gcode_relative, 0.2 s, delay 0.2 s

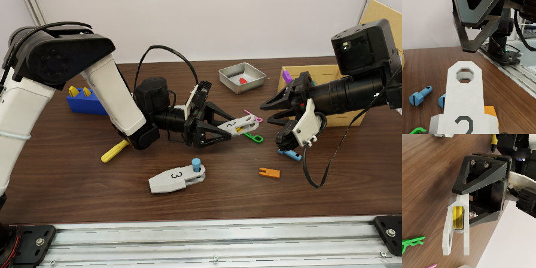R 200 -125 142, 40 75 -53, 17 50 85, 29. L 229 -44 77, -31 -95 1, -95 31 1, 49. Camera -215 10 454, 75 1 -66, -1 -100 -3

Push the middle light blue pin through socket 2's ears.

T1 G91 G1 X11.1 Y-6.9 Z-4.3 A-2.6 B6.7 C-11.5 S38.4
T2 G91 G1 X0.0 Y0.0 Z0.0 A0.0 B0.0 C0.0 S5.4
